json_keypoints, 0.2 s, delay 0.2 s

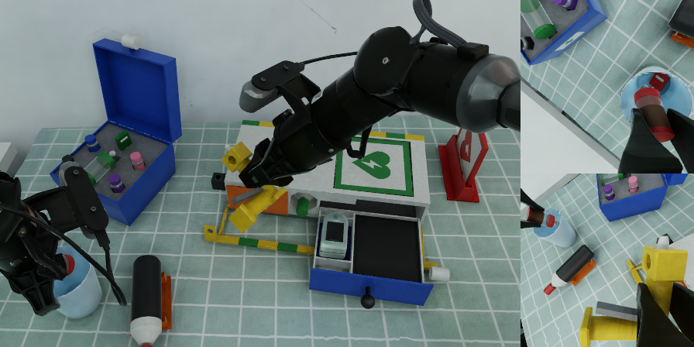R 366 47 158, 16 65 -74, 80 -53 -28, 20. L 275 296 108, 28 16 -95, -82 -48 -32, 27. Camera 10 22 557, 66 3 -75, 0 -100 -4
{"right": {"points": [346.2, -31.5, 247.2, 349.9, 57.0, 163.7, 381.9, 36.1, 152.5]}, "left": {"points": [241.6, 276.7, 221.3, 256.2, 284.8, 100.2, 294.3, 307.2, 115.3]}}

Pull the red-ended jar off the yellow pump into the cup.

{"right": {"points": [346.1, -31.3, 247.2, 358.0, 51.8, 160.9, 374.0, 41.2, 155.2]}, "left": {"points": [241.7, 274.9, 221.1, 250.8, 280.5, 97.6, 301.5, 310.0, 118.4]}}
